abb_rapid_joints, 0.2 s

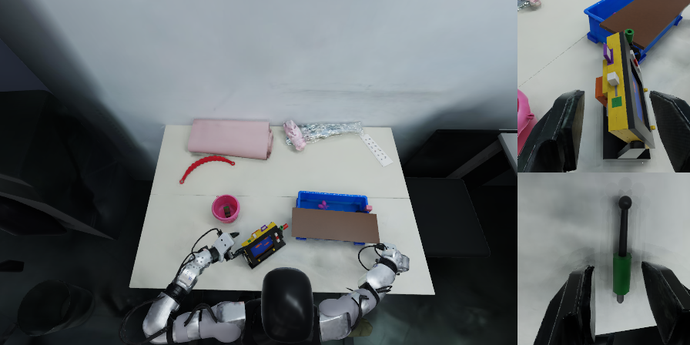R joints -52 -61 49 76 36 52 52, 185 -416 17, 1 1 -100, -22 -98 -2, 36. L joints 29 85 23 -35 -69 9 -25, 238 133 206, 55 -72 -43, -79 -61 0, 50. Camera 15 51 1146, 47 3 -88, 4 -100 -1
T_ROB_R: MoveAbsJ [-52.0,-61.2,48.5,75.8,36.1,52.3,52.4], vmax, fine, tool0;
T_ROB_R: g_MoveTo 36.0;
T_ROB_L: MoveAbsJ [29.1,85.4,23.4,-35.2,-69.1,8.7,-25.5], vmax, fine, tool0;
T_ROB_L: g_MoveTo 49.6;

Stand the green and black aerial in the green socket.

T_ROB_R: MoveAbsJ [-52.9,-59.1,49.2,81.6,34.0,48.7,53.9], vmax, fine, tool0;
T_ROB_R: g_MoveTo 22.1;
T_ROB_L: g_MoveTo 49.7;
